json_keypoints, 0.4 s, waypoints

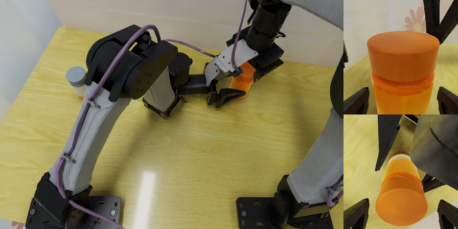R 338 -175 108, 1 0 -100, 82 57 1, 70. L 335 -165 49, 8 -100 -2, -100 -8 0, 68. Camera -53 13 600, 46 1 -89, 1 -100 0
{"right": {"points": [336.0, -175.0, 228.3, 300.7, -200.2, 107.7, 374.7, -149.3, 108.8]}, "left": {"points": [325.6, -45.3, 51.5, 291.1, -168.4, 49.1, 378.9, -161.4, 48.8]}}

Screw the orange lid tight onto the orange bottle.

{"right": {"points": [335.4, -176.5, 226.3, 299.5, -200.9, 105.7, 373.9, -150.5, 106.9]}, "left": {"points": [326.1, -45.3, 45.8, 291.5, -168.3, 42.6, 379.0, -161.5, 40.9]}}
